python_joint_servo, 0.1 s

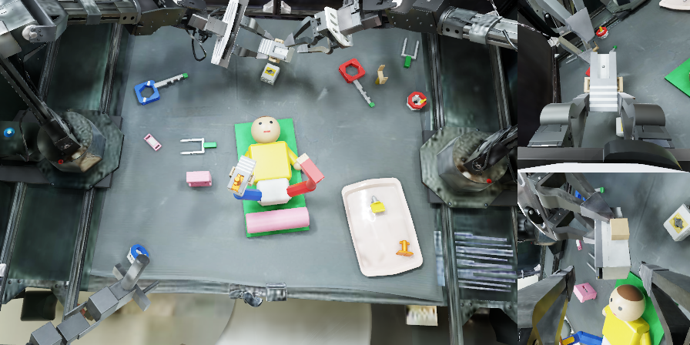R joints -43 1 28 75 35 -24, 211 -40 183, 0 84 -54, 30 -52 -80, 55. L joints 41 8 28 -86 32 -37, 225 24 149, 1 -85 -52, -84 28 -47, 31. Camera -292 25 909, 28 0 -96, 5 -100 1
right.servo_j([-0.747, 0.025, 0.490, 1.305, 0.618, -0.416])
right.gripper.move(0.055)
left.servo_j([0.721, 0.137, 0.482, -1.503, 0.563, -0.650])
left.gripper.move(0.031)

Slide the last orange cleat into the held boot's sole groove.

right.servo_j([-0.770, -0.081, 0.578, 1.241, 0.665, -0.327])
right.gripper.move(0.056)
left.servo_j([0.721, 0.137, 0.483, -1.503, 0.563, -0.650])
left.gripper.move(0.000)
